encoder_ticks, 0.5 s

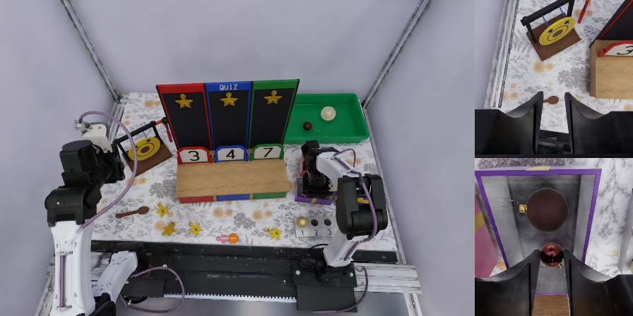R joints 8 101 61 -54 16 103, 287 -278 31, -2 -28 -96, -100 8 0, 31. L joints 6 49 71 -58 -1 -1, 226 338 304, 81 12 -58, 14 -99 -1, 28. Camera -148 -20 999, 51 1 -86, 4 -100 1
2134,3200,2744,1428,2232,3223,31,2121,2601,2855,1389,2036,2040,28

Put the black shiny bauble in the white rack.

2133,3168,2802,1338,2232,3223,18,2121,2601,2855,1389,2036,2040,28
